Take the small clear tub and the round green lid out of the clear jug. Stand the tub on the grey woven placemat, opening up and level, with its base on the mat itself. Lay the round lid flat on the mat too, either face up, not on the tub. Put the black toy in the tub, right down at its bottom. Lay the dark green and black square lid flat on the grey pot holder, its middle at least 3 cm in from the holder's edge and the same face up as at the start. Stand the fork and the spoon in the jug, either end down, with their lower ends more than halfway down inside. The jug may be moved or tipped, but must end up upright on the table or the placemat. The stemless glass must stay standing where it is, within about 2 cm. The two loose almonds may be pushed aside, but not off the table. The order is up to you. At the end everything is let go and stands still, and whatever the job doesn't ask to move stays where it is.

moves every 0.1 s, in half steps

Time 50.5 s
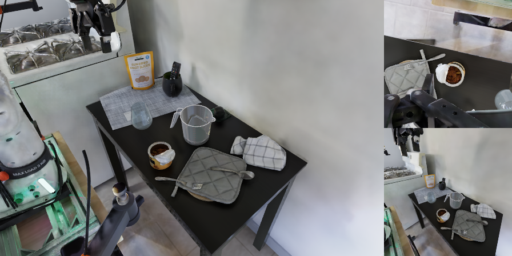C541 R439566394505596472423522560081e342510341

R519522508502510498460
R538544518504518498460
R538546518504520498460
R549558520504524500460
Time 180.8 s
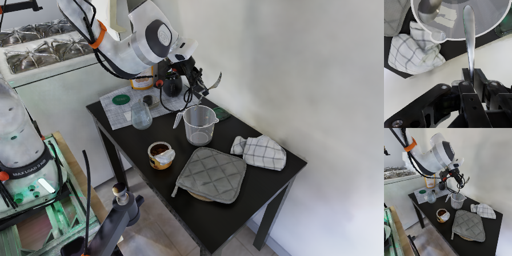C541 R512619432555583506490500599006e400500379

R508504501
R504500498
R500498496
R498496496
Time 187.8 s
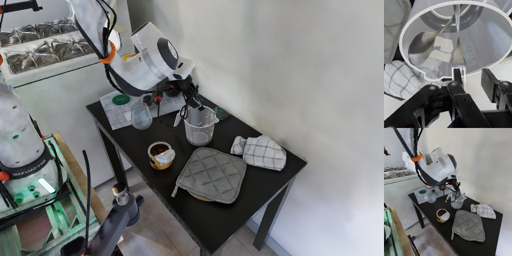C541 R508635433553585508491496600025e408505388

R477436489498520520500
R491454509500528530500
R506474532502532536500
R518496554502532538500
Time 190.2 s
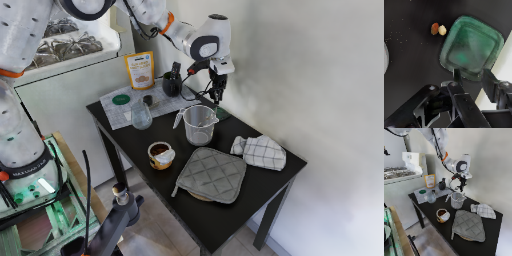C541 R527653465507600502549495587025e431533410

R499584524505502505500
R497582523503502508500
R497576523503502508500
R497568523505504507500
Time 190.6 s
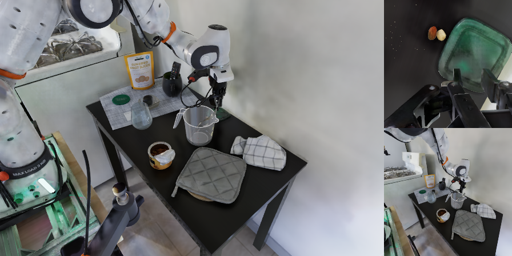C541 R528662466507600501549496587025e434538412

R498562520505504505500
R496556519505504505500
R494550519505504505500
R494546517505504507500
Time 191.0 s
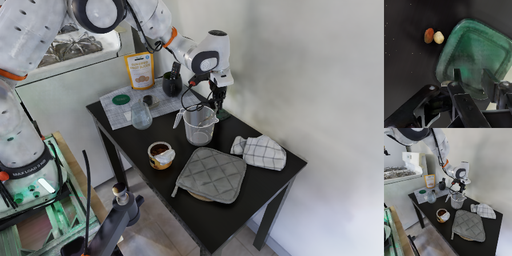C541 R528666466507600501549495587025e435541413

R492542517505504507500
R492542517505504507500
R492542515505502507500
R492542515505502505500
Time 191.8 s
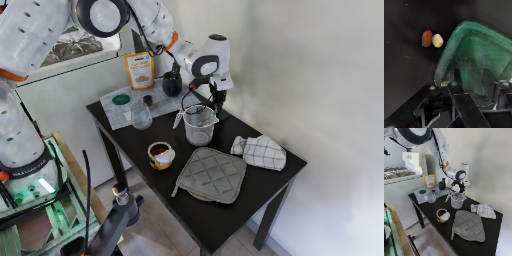C541 R529670466507600502549495587025e436544413

R490528515505502507500
R489528513503502508500
R489528513503502508500
R491526511503502506500
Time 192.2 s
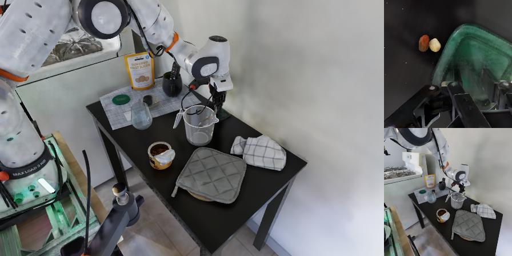C541 R528672468506600503550495586025e436545414

R493518507
R496508502
R494506501
R494506499
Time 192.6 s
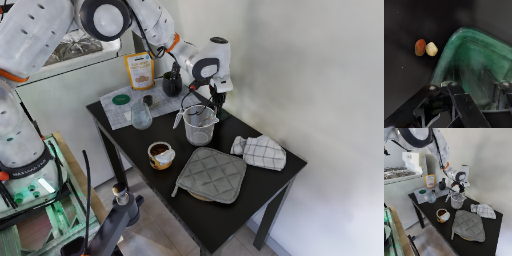C541 R528672468505600504551494586025e437546414

R494506499
R494506499
R494506499
R494506499
R494506499
R494506499
R494506499
R487504506498496502500
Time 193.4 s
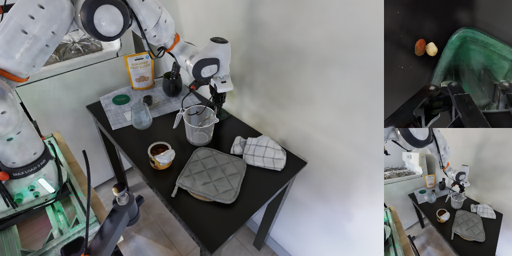C541 R528672469505600504550494586025e437546414

R480500514496492504500
R474500521496490504500
R473500525496488502500
R475500527496488500500
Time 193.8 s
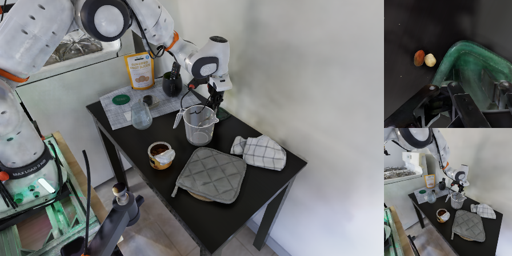C541 R525672471502600504547496588025e437546414

R477500527496488498500
R477500527496488498500
R479500527496488496500
R479500527496490496500
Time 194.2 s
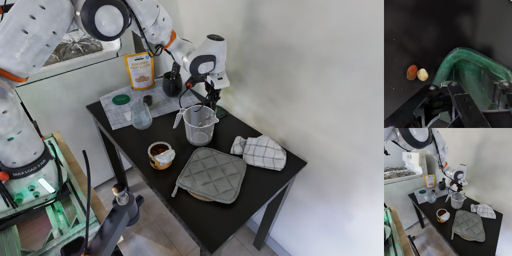C541 R522672476501600504542496591025e436547416

R479498527495490495500
R477498527494490497500
R475496525492488499500
R465496514490490501500
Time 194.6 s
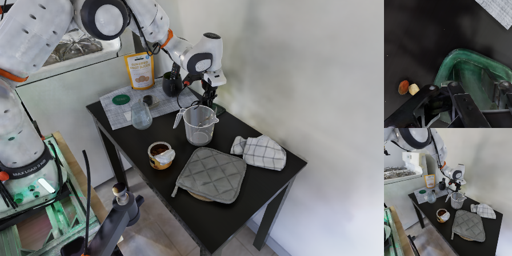C541 R518672480500600504538496592025e434547417

R458494503490490501500
R452494488490494501500
R442494473492498499500
R433494460492500499500
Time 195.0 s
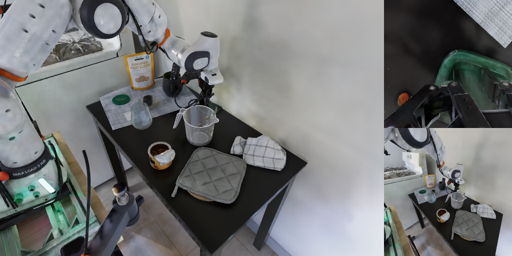C541 R514673482499600503536498593025e433546418

R426494450494502499500
R423494445494504497500
R423494441496506496500
R420494439496508496500
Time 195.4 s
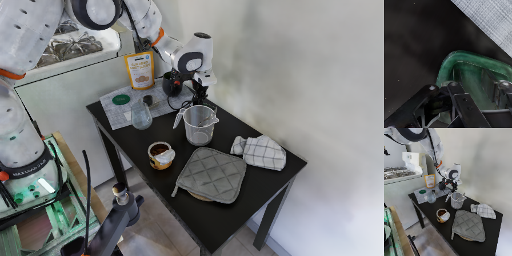C541 R506673478498600502536499593025e430540417

R420492437496510496500
R420492437496510496500
R420492437496512496500
R420492437496512496500
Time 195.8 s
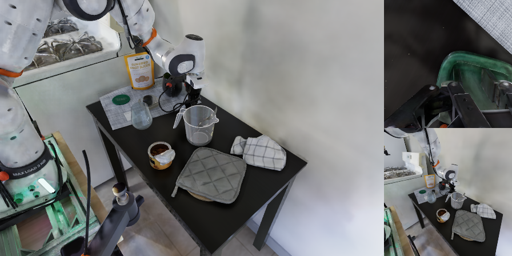C541 R498673473498600501539500592025e427534415

R422492437496512496500
R422492435498512496500
R424492434498512496500
R424492432498512496500
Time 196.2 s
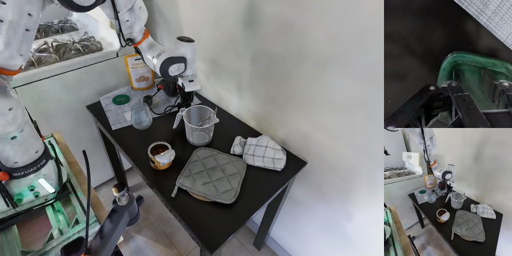C541 R490673468498600501542500591025e423528414

R423492431498514496500
R423492431498514496500
R425492430498514496500
R427492428496516496500
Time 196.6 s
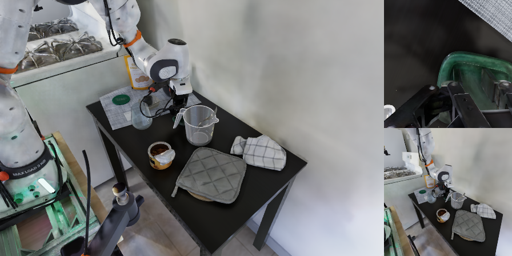C541 R483673463498600501545500589025e420524411

R429492426496516496500
R431492426498516496500
R433492423498518496500
R434492421498518496500
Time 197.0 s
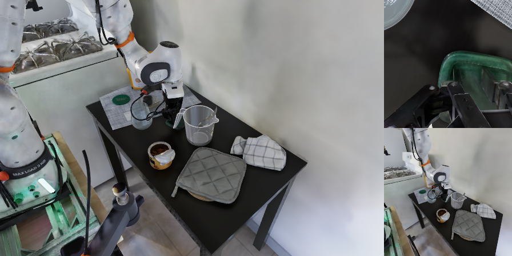C541 R476672456498600501550500586025e417520409

R438492419498518496500
R440492418498520496500
R442492416498520496500
R444492416498522496500
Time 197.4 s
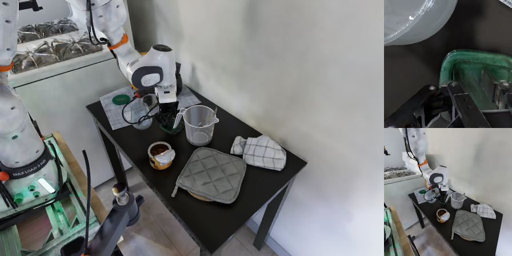C541 R471672450498600501556501583025e415517407

R444492416498522496500
R446492416498522496500
R446492418498522496500
R446492418498524496500
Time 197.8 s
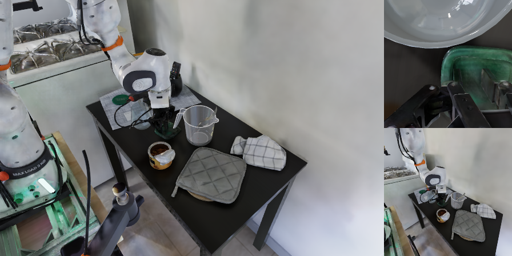C541 R466672441498600501564501577025e413514404

R446492418498526496500
R444492418498526496500
R442492418498528496500
R438492421498528496500
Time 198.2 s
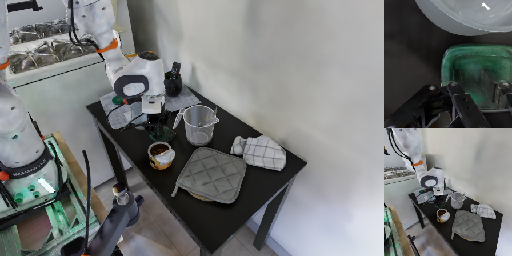C541 R462672433499600500572501570025e411512401

R436492421498528498500
R431492426498530498500
R427494428498530498500
R424494432498532498500
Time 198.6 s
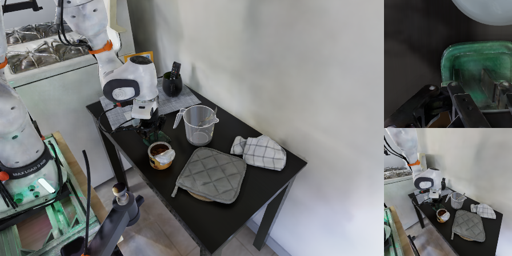C541 R456672426498600500580501560025e409509399

R420494437498532498500
R415494442498534498500
R413494446498534498500
R426494454498526498500
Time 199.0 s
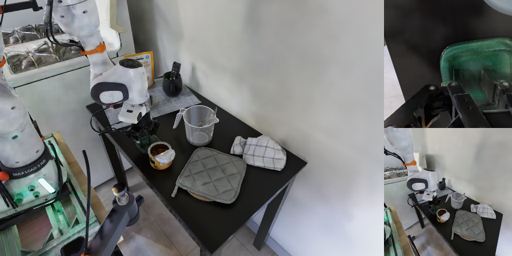C541 R449672421499600500588501548025e407508397

R431494458498520498500
R437494461496516498500
R439494465496516498500
R444494466498514498500
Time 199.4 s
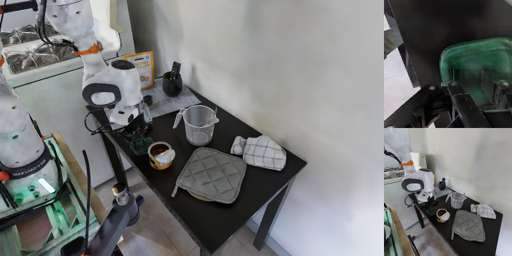C541 R445672419498600500591501542025e405507397

R448494468498510500500
R452494467498506500500
R454494465
R454494465
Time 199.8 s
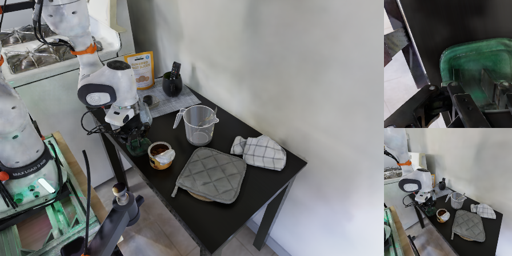C541 R441672418498600500592502540025e404506396

R458494465
R462494468
R468494470
R472494471
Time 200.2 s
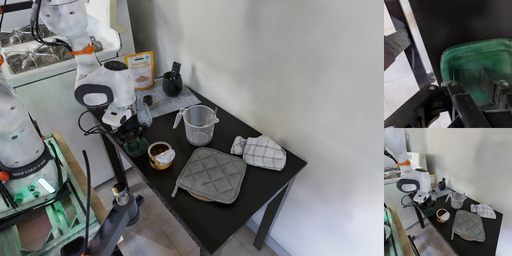C541 R439672417498600500592502540025e403506396

R474494471
R477494473
R477494473
R477494473
R477494473
R479494474
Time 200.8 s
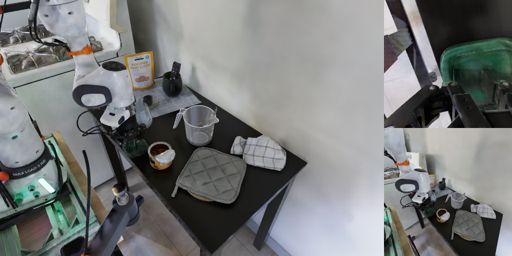C541 R438672416498600499592502540025e403505395

R486494482
R493494489
R497494494
R502494500
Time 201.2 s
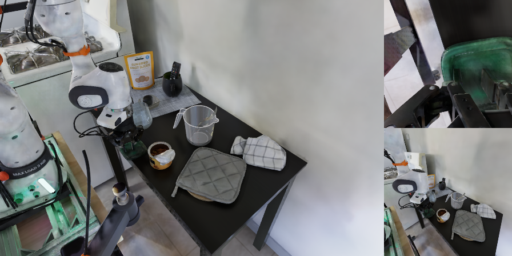C541 R435672413497600499592503539025e402505395

R502494502
R504494502
R504494504
R505494505
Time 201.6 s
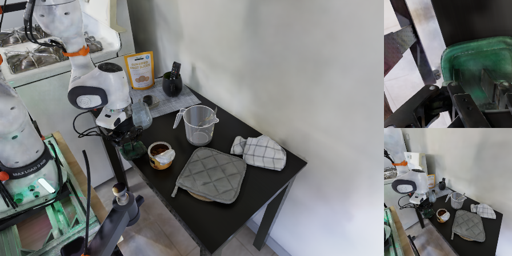C541 R435672413498600498592503538025e402505394

R505494505
R505494505
R505496505
R502498504
hold
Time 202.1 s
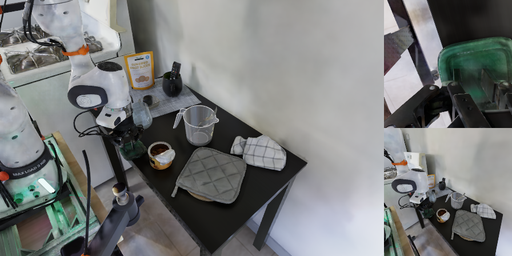C541 R436671414498600499592502538025e402504394

hold
R494500499
R489500495
R483500494
R483500492
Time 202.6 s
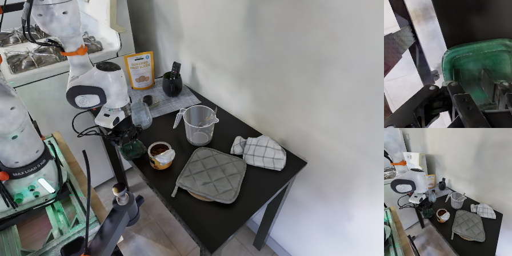C541 R434671413498600499592502539025e401504394

R489500493
R495500495
R500500496
R502500496
